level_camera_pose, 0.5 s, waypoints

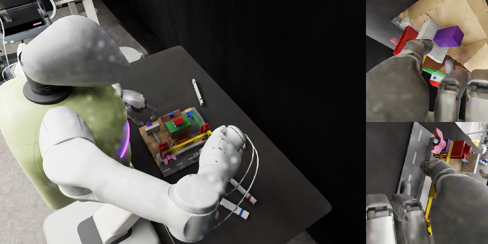R 61 909 505, -69 72 -10, -67 -68 -31, 29, tips -42 -74 200, -39 -110 199, -20 -74 103, 1 -77 96, 20 -84 87. L -156 919 702, 38 87 -33, 80 -13 58, 33, tips -47 72 200, -44 113 200, -20 74 102, 0 76 96, 18 82 86. Camera 1023, 0 80 60, 100 0 0
R515727376431572490433432469029t500500500i500500500m500500500r500500500l500500500 L461730425538587467580487558033t500500500i500500500m500500500r500500500l500500500

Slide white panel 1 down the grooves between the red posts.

R529738376472595484422467446028 L461730425538587467580487558035
